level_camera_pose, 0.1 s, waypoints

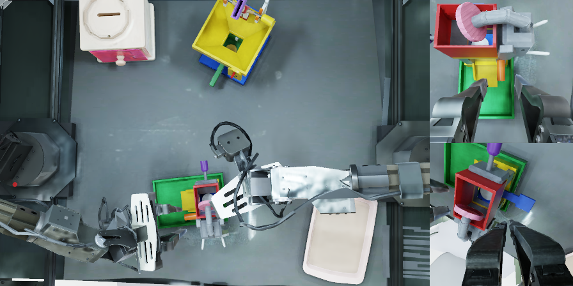R 18 721 -80, -31 94 -16, 85 35 40, 0. L -103 764 -138, 50 86 5, 11 0 -99, 37. Camera 876, -3 100 5, 100 3 0
R505680230469594484585535540000 L474691215550586505511500401037

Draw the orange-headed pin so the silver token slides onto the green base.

R503681229469594485585534541000 L474691215550586505511500401036
